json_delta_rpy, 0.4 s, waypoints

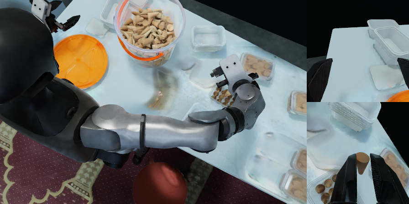R 329 -333 122, 65 37 -67, 71 -61 35, 15. L 300 215 107, 92 -25 -29, -25 -97 4, 82. Camera -7 -249 828, 20 10 -97, 44 -90 -1

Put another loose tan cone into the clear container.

{"right": {"position": {"x": -26.5, "y": -45.6, "z": -17.3}, "rotation": {"roll": 16.0, "pitch": -3.8, "yaw": -23.5}, "grip": 0.13}, "left": {"position": {"x": 0.0, "y": 0.1, "z": 0.1}}}
